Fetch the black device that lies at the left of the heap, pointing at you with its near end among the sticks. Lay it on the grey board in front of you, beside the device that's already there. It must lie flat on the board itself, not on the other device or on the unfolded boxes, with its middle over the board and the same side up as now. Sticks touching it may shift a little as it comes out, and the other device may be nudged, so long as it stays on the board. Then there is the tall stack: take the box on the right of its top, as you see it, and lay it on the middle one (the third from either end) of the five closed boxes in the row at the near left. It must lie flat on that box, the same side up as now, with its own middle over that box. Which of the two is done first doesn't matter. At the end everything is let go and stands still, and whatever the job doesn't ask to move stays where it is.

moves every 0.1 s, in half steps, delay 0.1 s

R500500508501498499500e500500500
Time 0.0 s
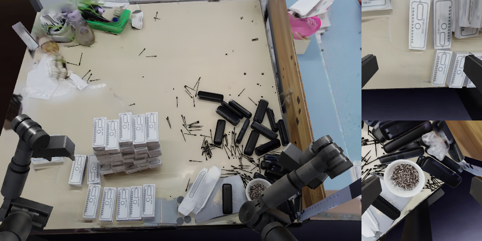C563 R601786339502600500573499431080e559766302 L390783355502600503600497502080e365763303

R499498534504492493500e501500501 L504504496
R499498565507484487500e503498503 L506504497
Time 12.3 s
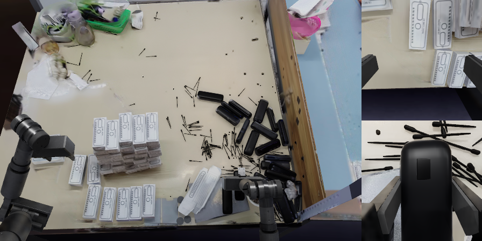C563 R560831352501591541600499499038e580793251 L390783355502600504600497502080e365763303

R500500500500500500511
hold
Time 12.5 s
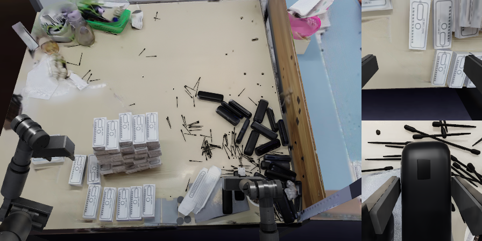C563 R560831352501591541600499499050e580793251 L390783355502600504600497502080e365763303

hold
hold
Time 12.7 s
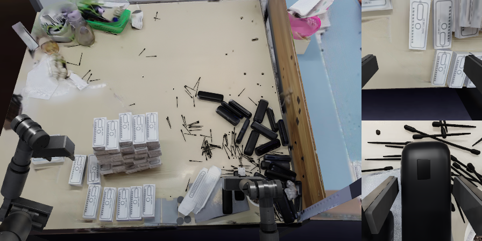C563 R560831352501591541600499499049e580793251 L390783355502600504600497502080e365763303

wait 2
R499490499
R500480500
R499474501
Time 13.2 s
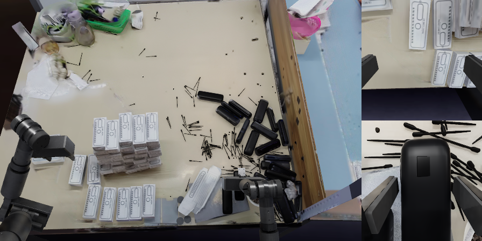C563 R560829351501592540600499499049e580793252 L390783355502600504600497502080e365763303

R499472501
R499472501501500501500
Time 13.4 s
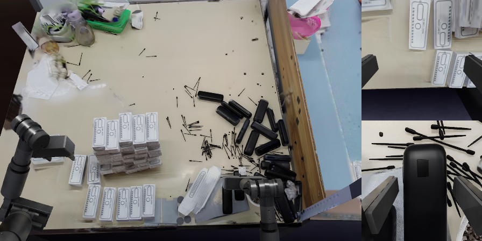C563 R560827351501592540600499499049e580793253 L390783355502600504600497502080e365763303

R500472503
R500474503500500500509
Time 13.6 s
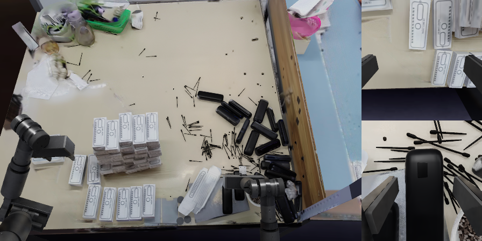C563 R560824351501592540600499499049e579793254 L390783355502600504600497502080e365763303

R500474503500500500509
R499472501501500501511
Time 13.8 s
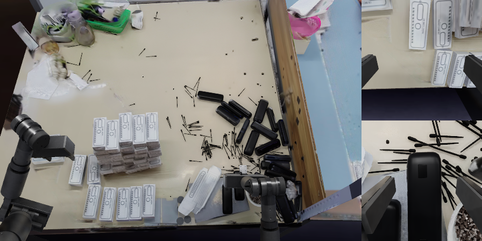C563 R560821351501592540600500499057e579793256 L390783355502600504600497502080e365763303

R499472501501500501508
R499474501500500500510
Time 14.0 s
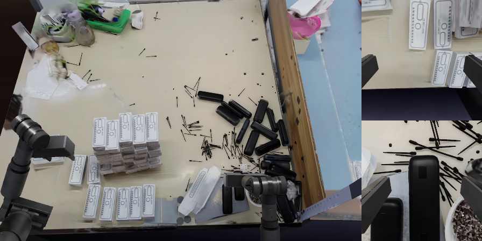C563 R560819351501592540600500499064e578793257 L390783355502600504600497502080e365763303

R500472503500500500508
R500472503500500500510e507498524
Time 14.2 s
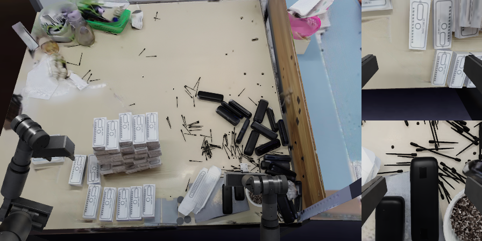C563 R560817351501592540600500499071e578792258 L390783355502600504600497502080e365763303

R500474503500500500508e508498523
R501484504
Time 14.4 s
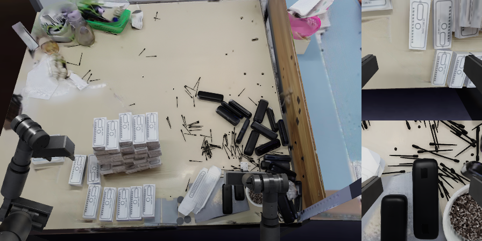C563 R560813351500592539600500498080e578792261 L390783355502600504600497502080e365763303

R500494503
hold
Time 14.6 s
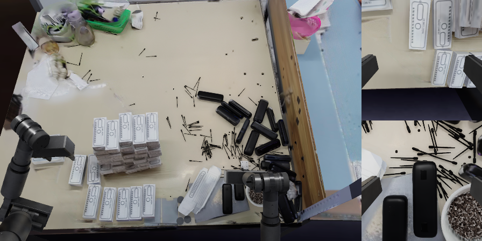C563 R560813352501592540600500498080e578792262 L390783355502600504600497502080e365763303

hold
L538480522506506500500e521488522
L608440557517516497500e563466562
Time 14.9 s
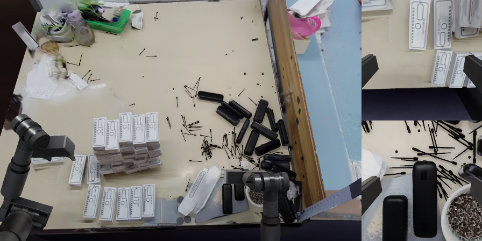C563 R560813352500592540600500498080e578792262 L392782355502600504600498501080e367762305

L626426564520518495500e574456568
L572454534511510497500e543474539
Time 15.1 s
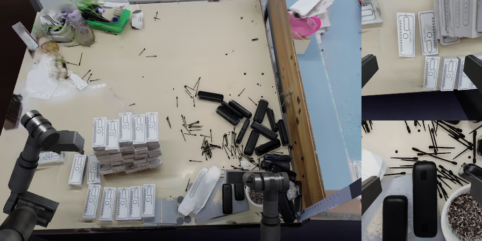C563 R560813352500592540600500499080e578792262 L406774363505599512600496493080e373759310

L518486507
hold
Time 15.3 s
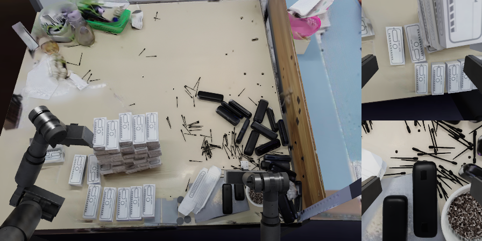C563 R560813352500592540600500499080e578792262 L409772364505599513600496493080e376757313

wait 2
L517502512501502499500e507498504
L562504541506508494500e528492515
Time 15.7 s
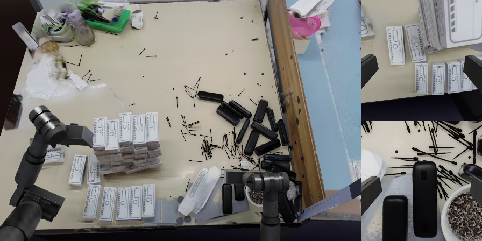C563 R560813352500592540600500499080e578792262 L409773364505599513600496493080e377757313

L618508573513514493500e553484526
L664506595520520492500e577474534
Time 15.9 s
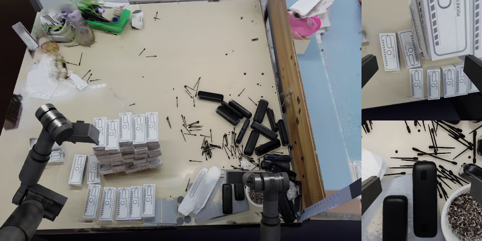C563 R560813352500592540600500499080e578792262 L417774370508598516599494489080e380756314

L693500605526526492500e593466538
L708492602530528496500e603458537
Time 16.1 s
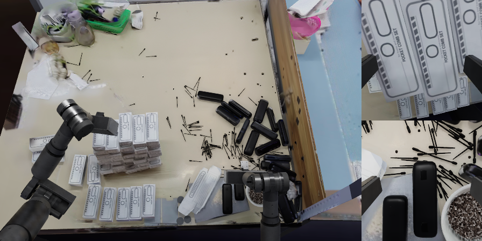C563 R560813352500592540600500499080e578792262 L435774381512596524598492481080e388753318

L702484588533528499500e601454530
L683478571531528501500e592456523
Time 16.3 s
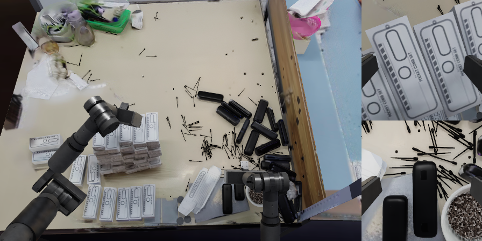C563 R560813352500592540600500499080e578792262 L456774392516593533595494470080e398749322

L645478549527524502500e572464514
L590484527518514502500e544476508
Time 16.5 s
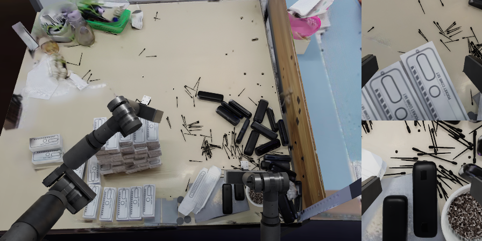C563 R560813352500592540600500499080e578792262 L474772399520589542592498461080e406745324

L535492508507506502500e517490503
L507498502
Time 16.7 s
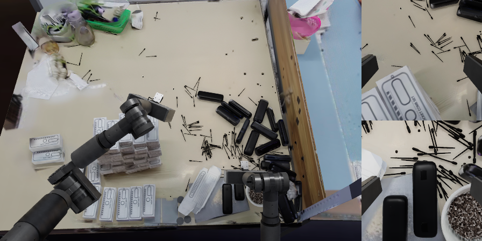C563 R560813352500592540600500499080e578792262 L482770401522586546590500457080e410743324

hold
hold
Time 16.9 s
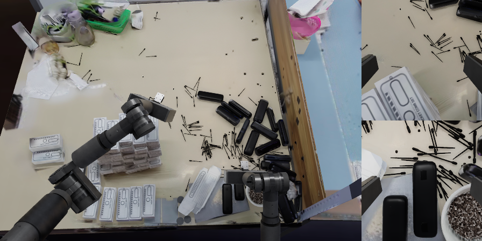C563 R560813352500592540600500499080e578792262 L482770401521586546590501456080e410743324

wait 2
L500508506
L501518513
L501522516
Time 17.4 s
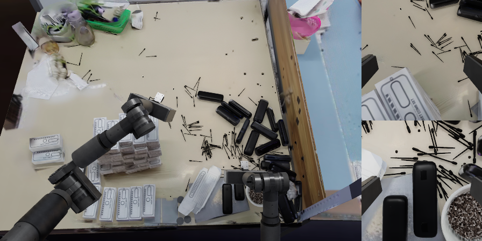C563 R560813352500592540600500499080e578792262 L482771402521586546590501456080e410743324

L500522514e487490507
L501524513e486488508
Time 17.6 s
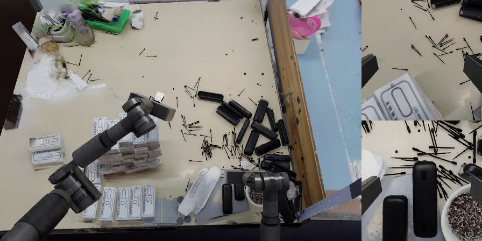C563 R560813352500592540600500499080e578792262 L483774404522586545590500456080e410742325

L497524514
L498526510
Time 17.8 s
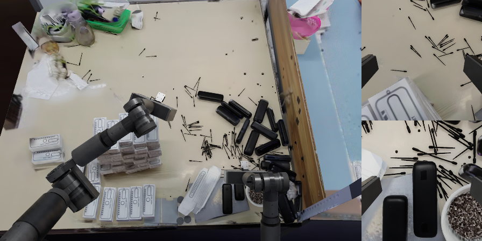C563 R560813352500592540600500499080e578792262 L483776406522586546590501456080e409742325

L499528504
L499530501
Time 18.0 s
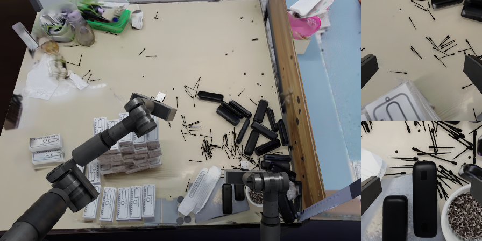C563 R560813352500592540600500499080e578792262 L483778406522586546590501457080e409743325

L500530500
L499524490
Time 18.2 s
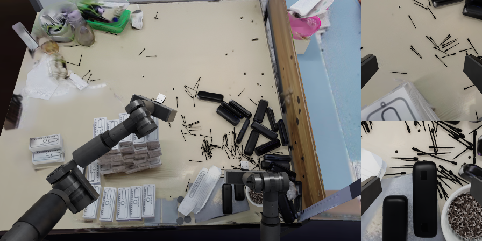C563 R560813352500592540600500499080e578792262 L483781407522586546590501457080e409744324

L500518480
L502510476
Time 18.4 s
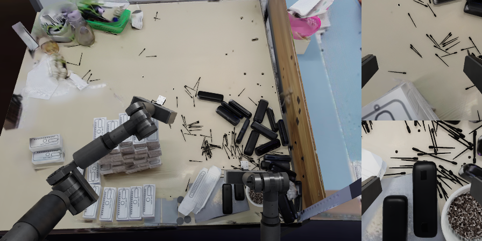C563 R560813352500592540600500499080e578792262 L483783405522586546590501456080e408746323

L502504473
L502502473
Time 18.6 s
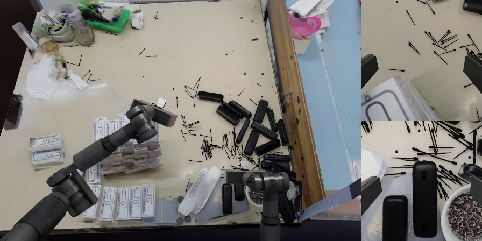C563 R560813352500592540600500499080e578792262 L483783402522586546590501456080e407747323

L500502472
L502502470
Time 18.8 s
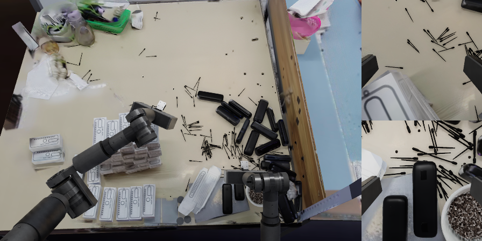C563 R560813352500592540600500499080e578792262 L483783400521586546590501456080e407749322

L503502472
L502502473
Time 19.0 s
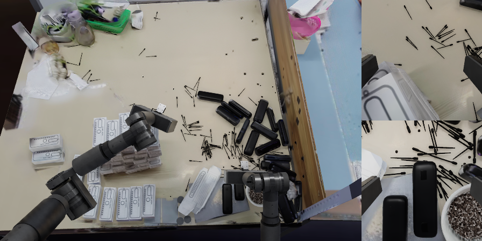C563 R560813352500592540600500499080e578792262 L483783397522586546590501456080e406750321

L502502473
L500502483
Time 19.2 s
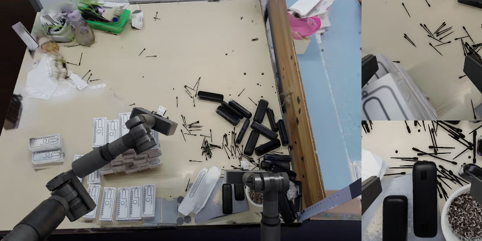C563 R560813352500592540600500499080e578792262 L483783394522586546590501456080e406751320

L501490496e510506496
L500480503e514498500
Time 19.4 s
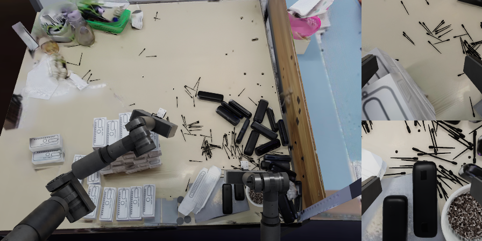C563 R560813352500592540600500499080e578792262 L482783393521586546590502457080e407752320

L503474503
L501472504
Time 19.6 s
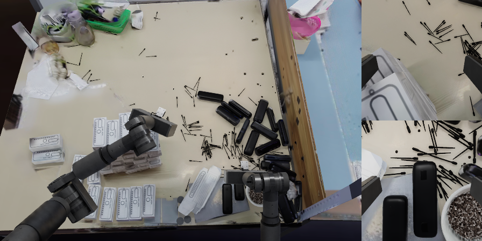C563 R560813352500592540600500499080e578792262 L483782393521586546590501457080e407752320

L501470504
L501470504
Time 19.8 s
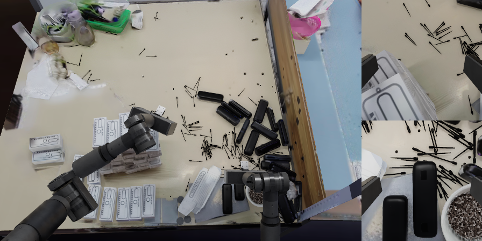C563 R560813352500592540600500499080e578792262 L483779394521586546590501457080e408750321

L501470504
L501470504
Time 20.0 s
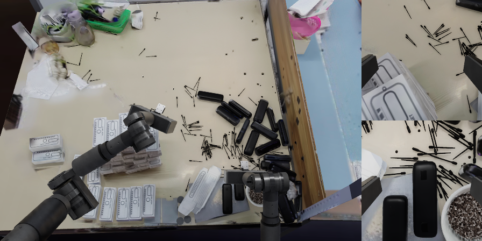C563 R560813352500592540600500499080e578792262 L483776394521586546590501457080e408748322

L501482501
L501494501
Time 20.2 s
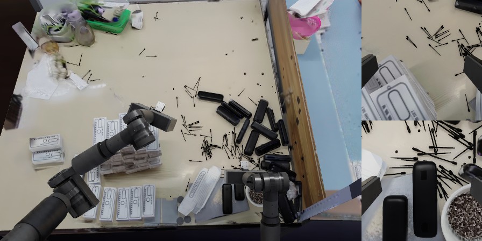C563 R560813352500592540600500499080e578792262 L483774395521586546590501457080e409747322

hold
hold
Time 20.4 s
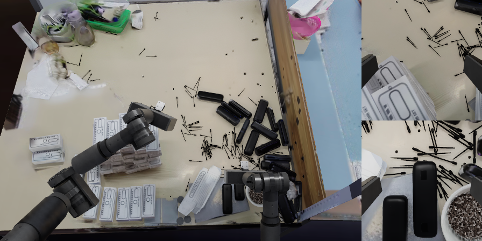C563 R560813352500592540600500499080e578792262 L483773395521586546590501457080e409747323

L499502493494496500500e504498501
L490510476482484498500e510490504
L484516454469472499500e518482507
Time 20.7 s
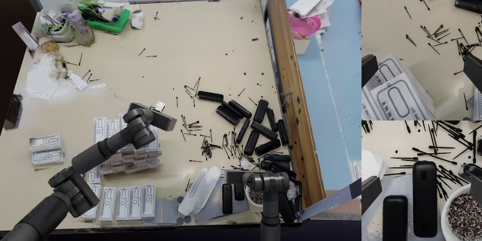C563 R560813352500592540600500499080e578792262 L482774392519589541592498462080e410746323

L478514435460464502500e525474509
L479506420455458505500e530468510
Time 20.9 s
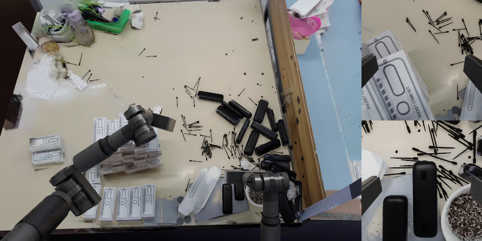C563 R560813352500592540600500499080e578792262 L479777385513595530597494476080e412744324

L476496418456458509500e532466510
L479486423462464512500e530468508
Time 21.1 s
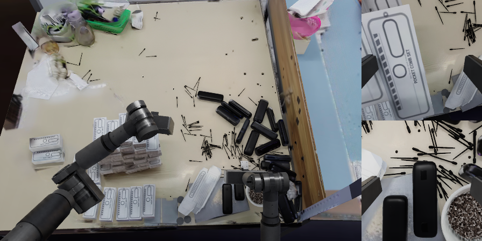C563 R560813352500592540600500499080e578792262 L476777376506599514600494493080e415741325

L484484438472472511500e523474506
L491486462483484508500e514484503
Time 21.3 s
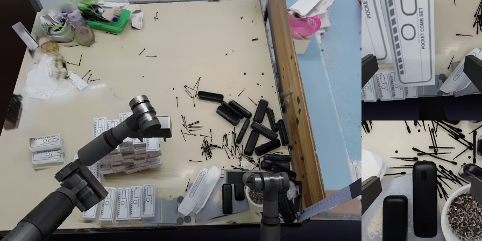C563 R560813352500592540600500499080e578792262 L474776370502600506600498502080e417739325

L497494486494496503500e507494502
hold
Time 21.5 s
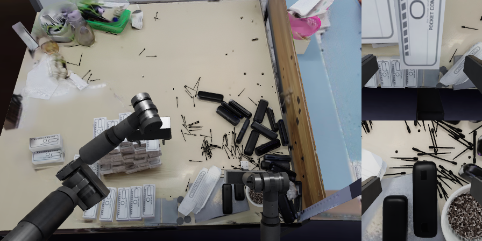C563 R560813352500592540600500499080e578792262 L473775367500600501600500507080e418737326

hold
hold
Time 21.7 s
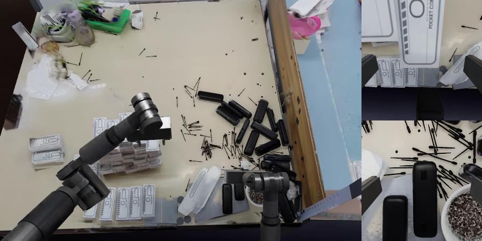C563 R560813352500592540600500499080e578792262 L474775367500600501600500507080e418737326

hold
L499508499
L499518499
L499524499499498501495
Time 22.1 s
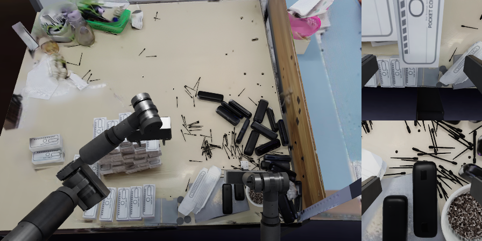C563 R560813352500592540600500499080e578792262 L474776366500600501600500507080e418738325

L497526497499498501495e477496508
L500524497500500500495e473494509
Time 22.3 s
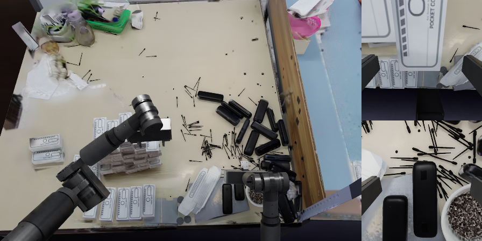C563 R560813352500592540600500499080e578792262 L474779365500600500600500507076e417738326

L491522503
L496524501
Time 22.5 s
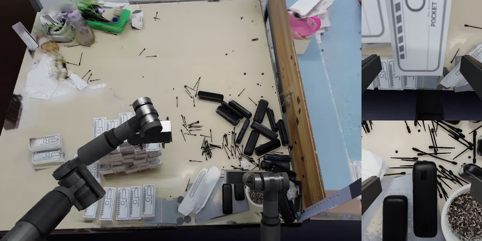C563 R560813352500592540600500499080e578792262 L474780366500600500600500507073e415738326

L497524500
L499524499500500500495
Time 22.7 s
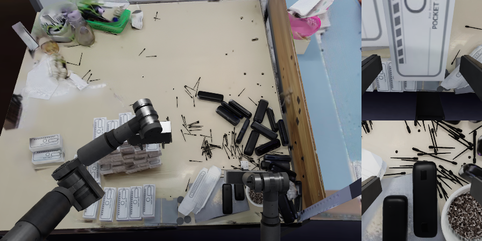C563 R560813352500592540600500499080e578792262 L474782366500600501600500507072e414739326

L499524499500500500495
L499516499499500501489e493500501
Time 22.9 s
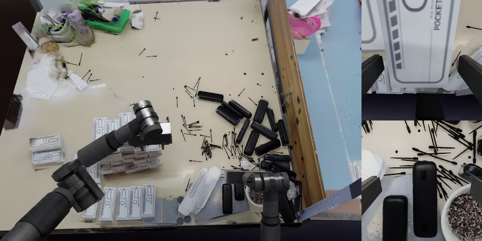C563 R560813352500592540600500499080e578792262 L474785366500600501600500508068e414740325

L499506499499500501489e494494503
L497500503501498501489
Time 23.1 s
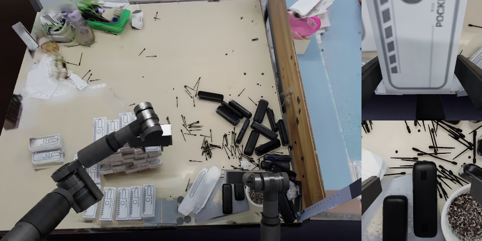C563 R560813352500592540600500499080e578792262 L474787366500600500600500507057e413740325

L499500501500498500489
L500500500500500500489
